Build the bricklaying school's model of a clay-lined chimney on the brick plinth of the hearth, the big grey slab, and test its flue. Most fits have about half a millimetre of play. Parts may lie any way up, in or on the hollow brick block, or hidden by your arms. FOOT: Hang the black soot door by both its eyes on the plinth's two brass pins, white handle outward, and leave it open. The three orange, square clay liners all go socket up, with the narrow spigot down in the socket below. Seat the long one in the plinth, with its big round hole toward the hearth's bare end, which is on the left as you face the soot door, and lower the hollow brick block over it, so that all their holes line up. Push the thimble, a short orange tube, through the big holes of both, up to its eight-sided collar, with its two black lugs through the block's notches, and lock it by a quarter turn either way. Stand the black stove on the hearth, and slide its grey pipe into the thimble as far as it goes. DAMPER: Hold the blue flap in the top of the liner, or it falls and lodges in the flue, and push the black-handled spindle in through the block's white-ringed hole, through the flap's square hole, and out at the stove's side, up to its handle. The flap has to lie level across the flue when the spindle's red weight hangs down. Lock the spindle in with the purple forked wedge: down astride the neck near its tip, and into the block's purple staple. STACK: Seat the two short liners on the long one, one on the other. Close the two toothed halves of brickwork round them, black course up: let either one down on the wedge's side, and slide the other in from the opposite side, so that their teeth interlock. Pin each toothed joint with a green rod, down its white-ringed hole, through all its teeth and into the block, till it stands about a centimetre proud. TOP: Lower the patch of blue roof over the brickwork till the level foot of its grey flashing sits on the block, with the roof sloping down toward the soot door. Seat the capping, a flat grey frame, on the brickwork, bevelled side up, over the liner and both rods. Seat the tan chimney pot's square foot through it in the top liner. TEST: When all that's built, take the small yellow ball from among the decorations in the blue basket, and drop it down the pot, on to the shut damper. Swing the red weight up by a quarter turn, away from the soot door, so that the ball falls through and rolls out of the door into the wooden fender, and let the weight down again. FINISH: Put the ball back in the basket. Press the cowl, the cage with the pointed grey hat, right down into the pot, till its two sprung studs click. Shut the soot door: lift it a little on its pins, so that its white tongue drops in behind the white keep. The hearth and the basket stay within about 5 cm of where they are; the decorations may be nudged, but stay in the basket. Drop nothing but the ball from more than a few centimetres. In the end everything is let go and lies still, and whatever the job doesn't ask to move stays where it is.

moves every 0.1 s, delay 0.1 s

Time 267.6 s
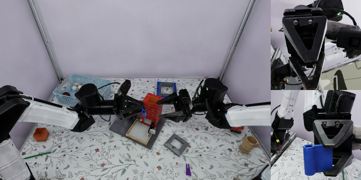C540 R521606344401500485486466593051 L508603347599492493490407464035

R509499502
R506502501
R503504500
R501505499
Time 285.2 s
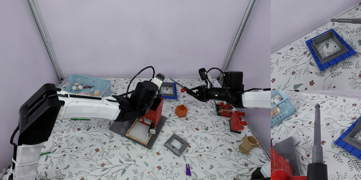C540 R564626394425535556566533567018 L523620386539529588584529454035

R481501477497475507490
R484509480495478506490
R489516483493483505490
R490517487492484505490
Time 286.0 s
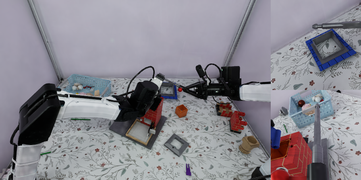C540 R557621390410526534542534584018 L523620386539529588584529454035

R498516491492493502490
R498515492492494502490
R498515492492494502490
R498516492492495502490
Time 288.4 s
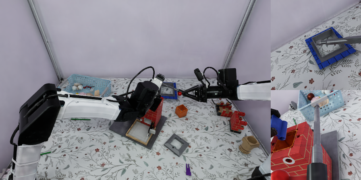C540 R557625388407526526535541584018 L523620386538530587584529453035

L503515503
L503515503
L503514502
L502508502
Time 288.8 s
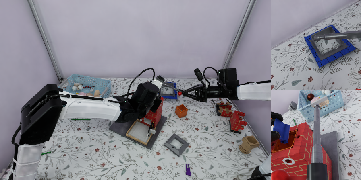C540 R557624388407526526535541584018 L523623386538531587584528453035

hold
hold
hold
hold
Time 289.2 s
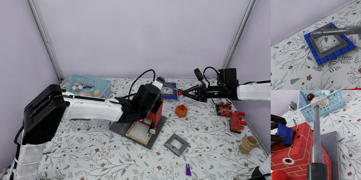C540 R557624388407526526535541584018 L524625386537532587584528454035

hold
L502500500
L505500500
L506500499499501499490
L506500498498501497490
L503500498497501496490
L502500499496501495490
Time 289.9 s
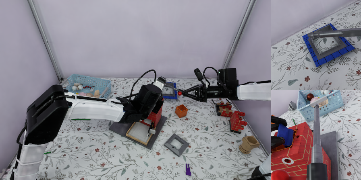C540 R557624388407526526535541584018 L525625387537531587585526455035

L501501500495501494490
L500502501495502493490
L501502500495502493490
L500503500494502492490
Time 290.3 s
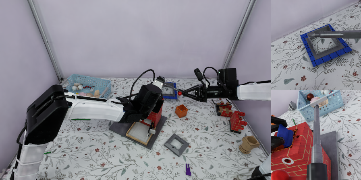C540 R557624388407526526535541584018 L525625386537532587587521455035

L499505501494503491490
L499506501494503491490
L498507501494504491490
L498509500494504491490
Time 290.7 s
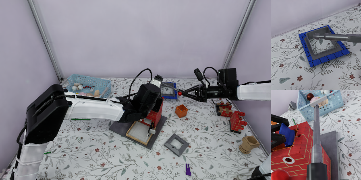C540 R557625388407526526535541584018 L525625387538532587589513456035

L497510499494504492490
L497511499493505493490
L497510498494505495490
L497505498496504496490
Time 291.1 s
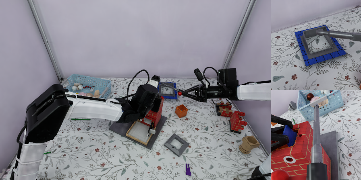C540 R557625388407526526535541584018 L525627388541532586589505455035

L498504498497504498490
L498504498498504499490
L498504498498504499490
L498504498498504499490
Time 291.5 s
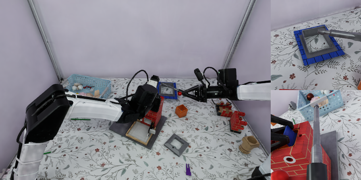C540 R557625388407526526535541584018 L525627388541532585590503456035

L498504498498504500490
L498503498498503501490
L499502498
L499501499
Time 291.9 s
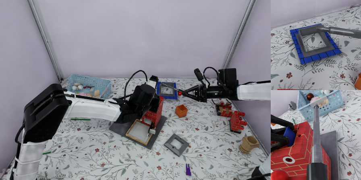C540 R557625388407526526535541584018 L525628388545532583588500453035

hold
hold
L499501499
hold
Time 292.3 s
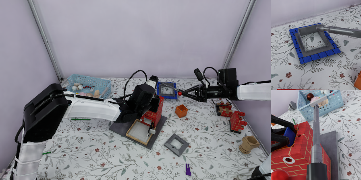C540 R557625388407526526535541584018 L525628388545533583588500452035

hold
hold
hold
hold
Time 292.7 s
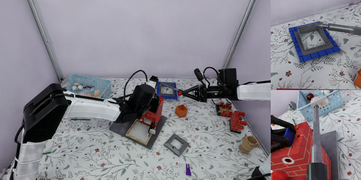C540 R557625388407526526535541584018 L525628387545534583588501452035

R501499496498500499490
R502499492495500497490
R504490487495500495490
R506479483498500492490
R509459479507500489490
R511442478516500486490
